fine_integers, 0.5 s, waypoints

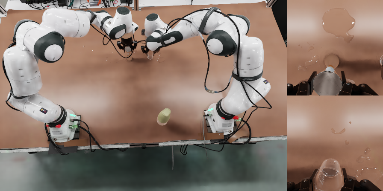R 473 -85 42, -2 -2 -100, 1 -100 2, 49. L 469 81 106, 0 1 -100, 0 -100 -1, 49. Camera -263 5 1113, 35 -2 -94, -5 -100 0
47347,-8478,4237,31261,208,-302,4857,46893,8102,10601,-31334,-61,-67,4892

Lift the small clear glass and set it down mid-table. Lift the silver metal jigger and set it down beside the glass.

47563,-7998,3944,31342,248,-74,8878,47205,7509,9804,-31411,-124,-71,8839
